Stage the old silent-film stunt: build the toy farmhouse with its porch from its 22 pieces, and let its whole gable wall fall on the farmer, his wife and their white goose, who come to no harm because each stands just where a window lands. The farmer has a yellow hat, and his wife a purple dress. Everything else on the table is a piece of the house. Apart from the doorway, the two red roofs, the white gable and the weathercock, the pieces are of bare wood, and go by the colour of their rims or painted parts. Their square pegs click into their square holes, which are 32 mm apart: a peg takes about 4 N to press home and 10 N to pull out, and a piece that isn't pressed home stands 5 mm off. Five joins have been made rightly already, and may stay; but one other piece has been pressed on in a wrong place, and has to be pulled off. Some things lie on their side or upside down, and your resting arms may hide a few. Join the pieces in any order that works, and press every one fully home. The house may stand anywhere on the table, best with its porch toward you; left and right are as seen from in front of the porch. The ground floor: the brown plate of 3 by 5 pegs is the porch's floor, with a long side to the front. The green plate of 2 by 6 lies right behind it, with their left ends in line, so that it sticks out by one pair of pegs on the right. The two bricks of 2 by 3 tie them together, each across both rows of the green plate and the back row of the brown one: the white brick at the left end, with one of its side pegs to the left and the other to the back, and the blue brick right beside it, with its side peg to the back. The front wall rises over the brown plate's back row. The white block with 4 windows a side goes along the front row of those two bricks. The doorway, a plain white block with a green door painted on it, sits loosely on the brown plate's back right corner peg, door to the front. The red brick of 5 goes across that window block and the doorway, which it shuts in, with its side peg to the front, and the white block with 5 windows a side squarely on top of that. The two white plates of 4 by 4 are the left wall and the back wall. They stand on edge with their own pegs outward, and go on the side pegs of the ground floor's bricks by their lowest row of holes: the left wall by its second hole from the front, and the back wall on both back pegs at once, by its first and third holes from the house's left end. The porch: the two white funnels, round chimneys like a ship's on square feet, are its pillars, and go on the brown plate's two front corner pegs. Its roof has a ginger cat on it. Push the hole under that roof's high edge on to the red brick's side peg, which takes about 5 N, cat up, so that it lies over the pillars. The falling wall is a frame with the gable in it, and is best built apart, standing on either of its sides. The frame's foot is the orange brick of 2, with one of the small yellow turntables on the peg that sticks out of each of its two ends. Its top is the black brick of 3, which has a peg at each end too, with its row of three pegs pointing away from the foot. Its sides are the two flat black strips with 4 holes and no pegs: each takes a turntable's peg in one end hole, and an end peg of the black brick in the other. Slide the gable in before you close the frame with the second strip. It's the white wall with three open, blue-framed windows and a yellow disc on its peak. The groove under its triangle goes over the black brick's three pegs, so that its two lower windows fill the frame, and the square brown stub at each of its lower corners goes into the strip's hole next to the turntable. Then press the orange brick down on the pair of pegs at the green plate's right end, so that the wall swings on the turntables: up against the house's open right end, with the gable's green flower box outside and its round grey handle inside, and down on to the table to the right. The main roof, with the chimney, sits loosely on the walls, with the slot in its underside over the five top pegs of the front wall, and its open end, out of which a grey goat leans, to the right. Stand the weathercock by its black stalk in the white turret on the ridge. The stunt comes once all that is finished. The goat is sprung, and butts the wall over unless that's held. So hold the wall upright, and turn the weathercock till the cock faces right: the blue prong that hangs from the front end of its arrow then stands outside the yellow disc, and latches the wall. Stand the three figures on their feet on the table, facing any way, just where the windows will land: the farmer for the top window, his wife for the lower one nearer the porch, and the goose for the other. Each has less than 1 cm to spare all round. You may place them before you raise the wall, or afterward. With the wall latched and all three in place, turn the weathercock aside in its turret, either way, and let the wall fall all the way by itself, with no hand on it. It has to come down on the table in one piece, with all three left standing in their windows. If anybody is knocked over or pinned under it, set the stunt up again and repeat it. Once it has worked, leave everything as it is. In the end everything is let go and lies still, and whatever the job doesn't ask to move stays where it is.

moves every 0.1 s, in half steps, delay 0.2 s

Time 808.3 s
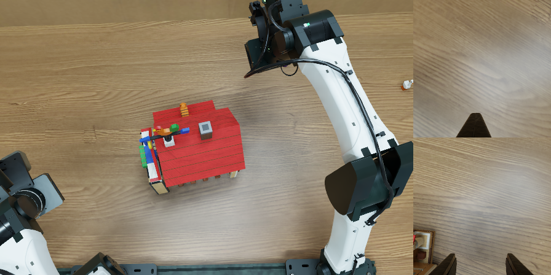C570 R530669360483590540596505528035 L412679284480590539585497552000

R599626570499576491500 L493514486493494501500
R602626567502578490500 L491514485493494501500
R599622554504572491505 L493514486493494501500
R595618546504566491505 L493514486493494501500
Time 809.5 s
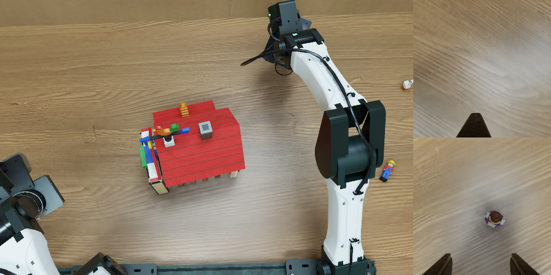C570 R552700383516586549591505460040 L411681283479591537585498553000

R518538499492504492500 L497504497
R518538499492504492500 L497504497
R518538499495504491500 L499504497
R518536499495504491500 L499502497
R518538499492504492500
R518534499492504492500
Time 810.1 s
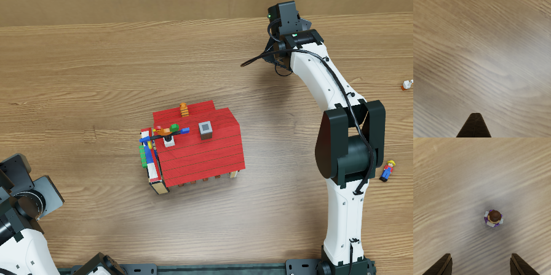C570 R552701382516586548591505460040 L411681283478591536585499553000

R518534499495504491500
R517534501495504491500
R518534499495504491500
R518534499494504493500
R518534499494504493500
R517532501495504491500
R517532501495504491500
R517532501495504491500
R517532501495504491500
R517532501495504491500
R515530500494504493500
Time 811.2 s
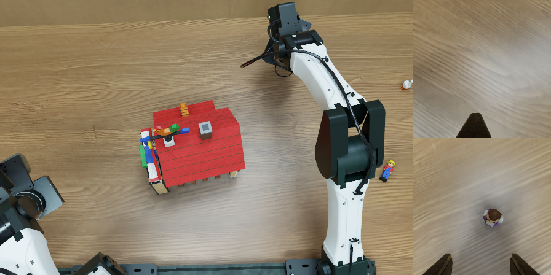C570 R552702382517586548591505460040 L411681282478591536585499553000

R513518501497504497500
R507504503
R505496504
R505496504
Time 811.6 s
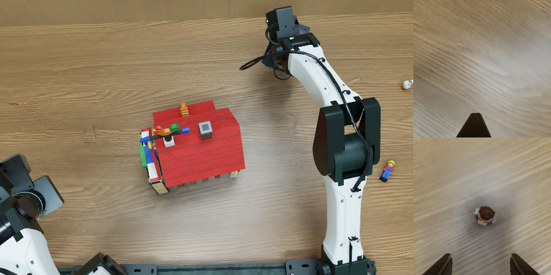C570 R553706382520587545591501458040 L411681282478591536585499553000

R505496504
R505496504
R502484510504506500500
R499470517506512500500
R499472519506522502500
R498480516506530502500
R495496511504526502500
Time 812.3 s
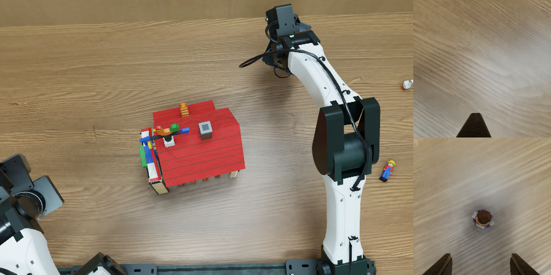C570 R554705382521587545590501456040 L411681282478591536585499553000

R494504508504522502500
R503516519503510503500
R512522529504504506500
R515530530
